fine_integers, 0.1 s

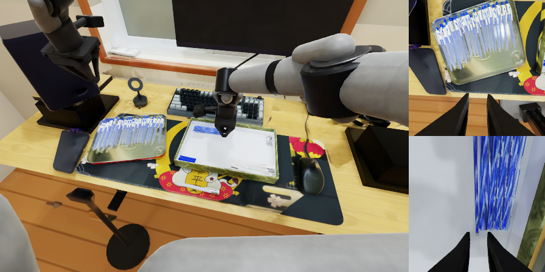R 576 -19 15, 1 0 -100, 98 -19 1, 18. L 521 330 274, 21 -4 -98, -24 -97 -1, 18. Base. Camera 66 61 530, 69 -1 -72, -2 -100 -1
57585,-1857,1517,24187,19908,118,1765,52080,32964,27421,30823,-3748,3395,1834,0,0,0

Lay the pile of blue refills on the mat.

57630,-1736,1430,24201,19916,122,1936,52085,32986,27439,30829,-3745,3397,1918,0,0,-4
